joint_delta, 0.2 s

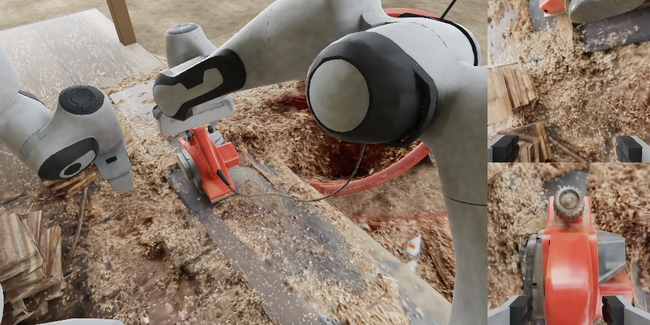R joints 23 41 15 -86 -12 126 61, 586 138 179, 1 1 -100, 43 -90 0, 55. L joints 6 8 8 -146 56 174 66, 495 350 170, 35 20 -91, -80 -45 -41, 78. Camera -60 25 725, 69 0 -72, -4 -100 -3

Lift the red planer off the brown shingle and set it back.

R500500500502501495499501 L500500500500500500500501
